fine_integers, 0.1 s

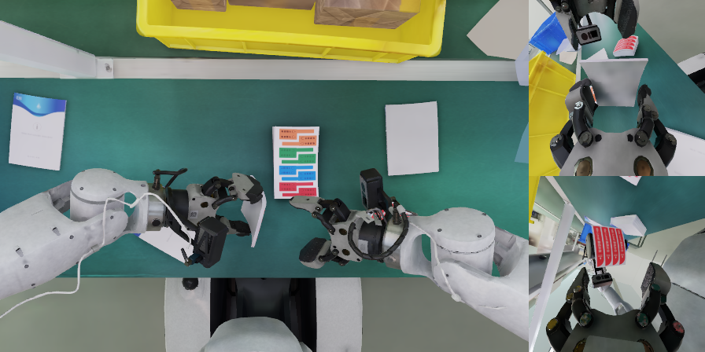R 276 -56 173, 3 84 -53, -90 -21 -38, 96. L 296 19 131, -9 -94 -32, -90 22 -39, 75. Camera 452 1 876, -13 0 -99, 0 -100 0
27634,-5565,17305,-18506,11909,6212,9566,29620,1917,13128,10657,-18325,12327,7482

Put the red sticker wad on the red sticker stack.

27543,-4846,17242,-17382,11972,6693,9682,29308,1375,13647,10710,-17164,13086,4773
